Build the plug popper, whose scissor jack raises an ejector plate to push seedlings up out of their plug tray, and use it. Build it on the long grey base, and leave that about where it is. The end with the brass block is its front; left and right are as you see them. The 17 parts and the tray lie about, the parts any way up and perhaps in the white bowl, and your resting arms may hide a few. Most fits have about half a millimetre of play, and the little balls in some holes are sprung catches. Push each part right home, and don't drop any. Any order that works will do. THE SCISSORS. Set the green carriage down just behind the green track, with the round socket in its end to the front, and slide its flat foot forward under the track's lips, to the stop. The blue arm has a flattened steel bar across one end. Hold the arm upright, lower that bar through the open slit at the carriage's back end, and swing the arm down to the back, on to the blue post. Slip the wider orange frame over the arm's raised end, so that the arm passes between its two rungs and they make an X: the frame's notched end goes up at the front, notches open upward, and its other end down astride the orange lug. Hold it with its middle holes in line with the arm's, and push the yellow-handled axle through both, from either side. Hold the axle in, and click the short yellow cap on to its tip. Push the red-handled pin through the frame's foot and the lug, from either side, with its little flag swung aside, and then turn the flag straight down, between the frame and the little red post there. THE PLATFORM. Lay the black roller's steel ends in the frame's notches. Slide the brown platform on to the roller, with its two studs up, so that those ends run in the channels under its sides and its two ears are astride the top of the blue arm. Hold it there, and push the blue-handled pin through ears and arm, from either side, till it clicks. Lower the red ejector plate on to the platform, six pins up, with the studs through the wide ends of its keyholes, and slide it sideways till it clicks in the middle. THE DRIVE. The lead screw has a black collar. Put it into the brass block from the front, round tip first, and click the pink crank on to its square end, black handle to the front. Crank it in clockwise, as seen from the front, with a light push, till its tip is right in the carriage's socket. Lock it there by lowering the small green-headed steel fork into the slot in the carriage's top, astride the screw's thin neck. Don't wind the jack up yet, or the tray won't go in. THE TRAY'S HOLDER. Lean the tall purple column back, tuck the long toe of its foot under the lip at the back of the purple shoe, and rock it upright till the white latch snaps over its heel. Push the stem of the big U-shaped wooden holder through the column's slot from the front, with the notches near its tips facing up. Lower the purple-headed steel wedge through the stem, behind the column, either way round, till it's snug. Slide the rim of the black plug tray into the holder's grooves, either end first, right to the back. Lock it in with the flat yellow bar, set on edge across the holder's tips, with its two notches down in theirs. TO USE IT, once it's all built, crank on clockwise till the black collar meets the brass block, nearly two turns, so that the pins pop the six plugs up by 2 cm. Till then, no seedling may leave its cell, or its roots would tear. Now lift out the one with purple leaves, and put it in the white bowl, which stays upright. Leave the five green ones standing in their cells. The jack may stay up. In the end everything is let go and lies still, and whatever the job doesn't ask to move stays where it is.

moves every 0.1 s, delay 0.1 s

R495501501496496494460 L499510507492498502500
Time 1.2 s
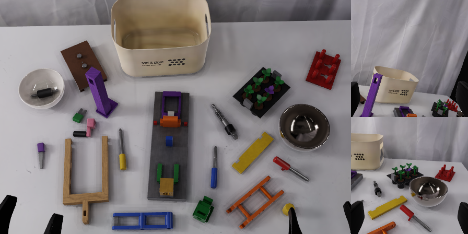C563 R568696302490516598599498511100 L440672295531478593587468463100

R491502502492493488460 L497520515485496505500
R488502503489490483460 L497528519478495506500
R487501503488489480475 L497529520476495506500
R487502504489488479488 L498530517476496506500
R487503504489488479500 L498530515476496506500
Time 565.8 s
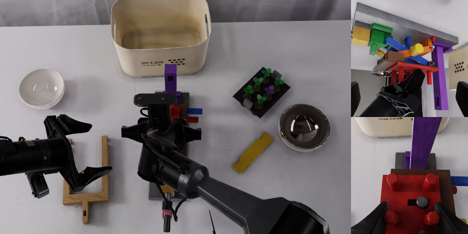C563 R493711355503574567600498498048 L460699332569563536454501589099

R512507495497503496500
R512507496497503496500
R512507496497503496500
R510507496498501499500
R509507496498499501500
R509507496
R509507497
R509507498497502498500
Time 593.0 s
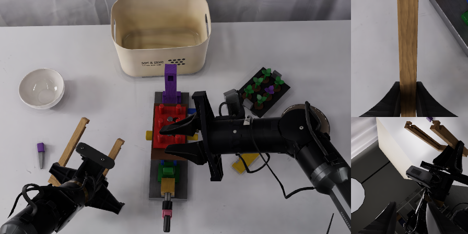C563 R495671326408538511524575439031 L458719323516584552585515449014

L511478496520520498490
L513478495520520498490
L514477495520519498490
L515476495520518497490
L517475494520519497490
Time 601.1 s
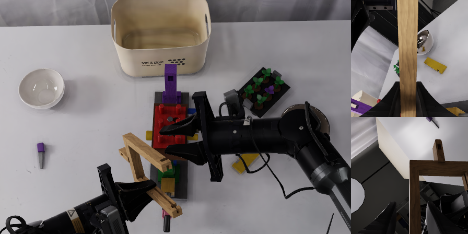C563 R495671326408538511524575439031 L489691310585519549520575437014

hold
R486506501500501500500
R476512503500502501500
R477512503
R479511505500503501500
R481508505
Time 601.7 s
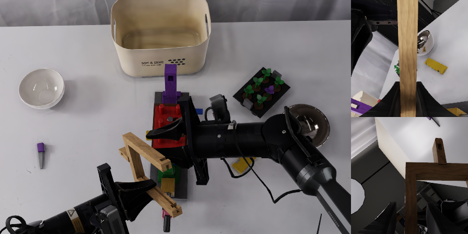C563 R488675325408537511523575438031 L489691310585518549520575437014

R482507505
R484506504500502500500
R489502503
R491499504
R492498505
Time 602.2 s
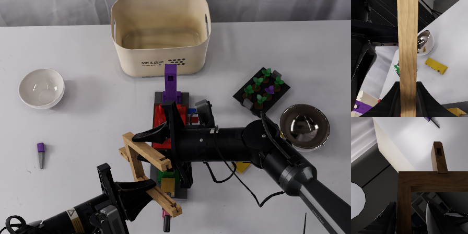C563 R482679325408538513522574436031 L489691310585518549520575437014

R491498505
R491498504
R491498504
R492498504
R494497503
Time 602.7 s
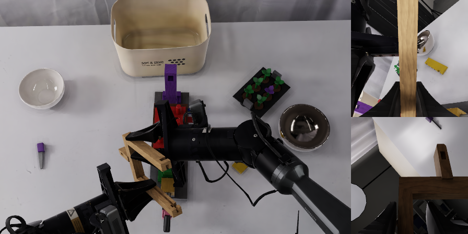C563 R479680327409538513521574436031 L489691310585518549520575437014

R497496503
R499495502
R499495502
R499495502
R499495502
R499495502
R500495503
R500495502
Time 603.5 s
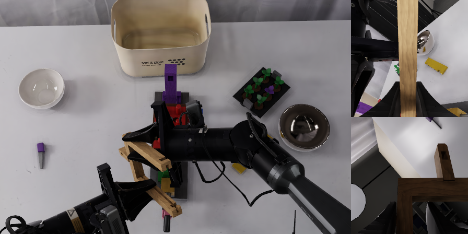C563 R477681326408538513522574436031 L489691310585518549520575437014

R500496502
R500497501
R500497501
R500497501
R500497501
R500497501
R500497501
R500498501
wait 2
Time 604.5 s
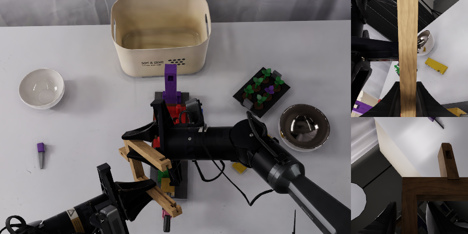C563 R477680327408538514521575437031 L489691310585518549520575437014

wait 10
R500500500500500500469
R500500500500500500469
R500499500500500500484
R500501499500499500487
R500501499500500500487
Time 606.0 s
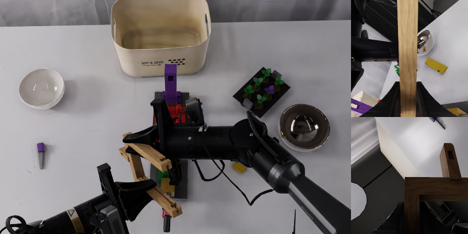C563 R477679327408537514521575437014 L489691310585518549520575437014

R500501499500500500487
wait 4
L500499500500500500516
L500499500500500500516
L500500500500500500512
hold
hold
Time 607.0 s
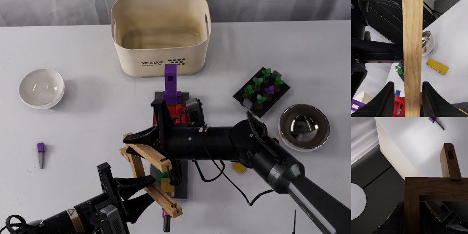C563 R477680327408538514521575437014 L489690310585518549520576438028

L499502499
L499502499
L499502499
L493501496
L488500493
L486501490
L487501490
L489502491
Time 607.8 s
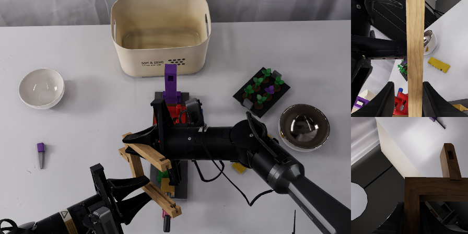C563 R477680327408537514520575437014 L486689309585517550521576439028

L491502491
L491503491
L492505491
L492506491498501502500
L495506492498501502500
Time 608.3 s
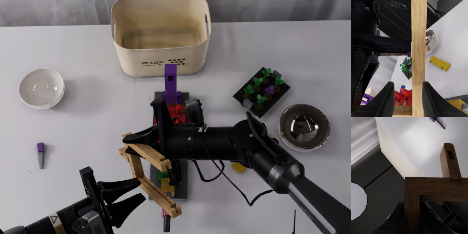C563 R477680327408537514521575437014 L482687308585516550522576439028

L497506493498501501500
L499507495
L499507495
L499507496
L499508496497500502500
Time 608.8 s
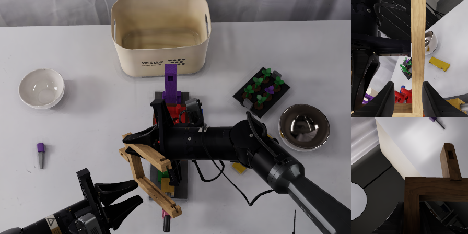C563 R477680327408537514521575437014 L481687307585516550522577439028

L499508496497500502500
L499508496497501502500
L499508497498500502500
L499508497
L499507497
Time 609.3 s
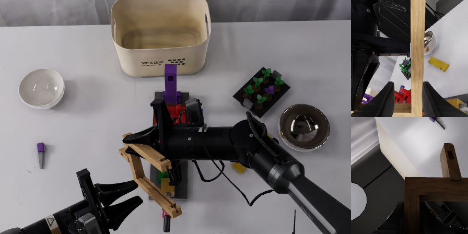C563 R477680327408537514521575437014 L481687306585516550522576439028

L499507497
L499507497
L484509496497496502495
L470510494495492503495
L466516500492486503500
L470521506490482503500
R501501503504497494490 L472525513488479503500
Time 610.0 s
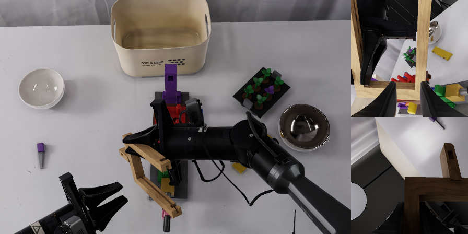C563 R477680327408537514521575437014 L473688306580518558527575439024

R502502507508494488490 L470527518486476504500
R503502511511493483490 L470527519485477503500
R504504513512493481490 L470527518484477502500
R504507513511495480490 L470528517483478502500
R503509513511495480490 L470527516483478502500
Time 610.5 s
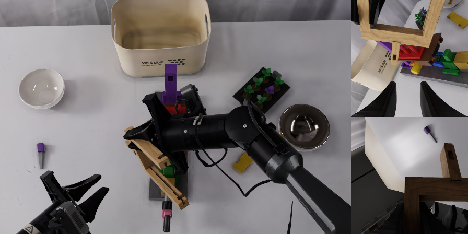C563 R478679330415551513539578451014 L462695313559530575544566439024

R503509512512496480490 L470526516483479502500
R502509511512497479490 L471524517483479501500
R502509512512498479490 L472523517482479501500
R502509514513499480490 L473524516481479500500
R502510514513500480490 L474524514481480500500
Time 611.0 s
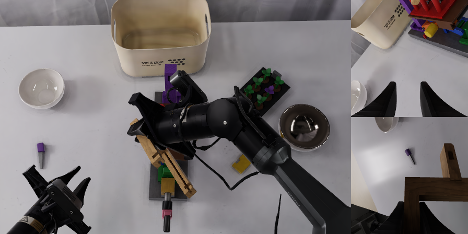C563 R480682334431570518563571468014 L451702320536545581562554443024

R502511515513500480490 L474523513481480500500
R503511515513501480490 L475523512482480500500
R503511515514502480490 L475523512482480499500
R502512515514502480490 L476522511481480499500
R502512515515502480490 L476521511481480498500
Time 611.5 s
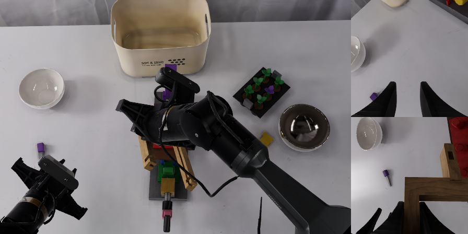C563 R482686338452582532581555481014 L441709326516563576578540451024

R502512515515502480490 L475521510481480498500
R502512515516503480490 L475521509481480498500
R502512516516503481490 L476521508482481498500
R502512516516502481490 L477520507482481497500
R501512515516501481490 L478520507482481496500
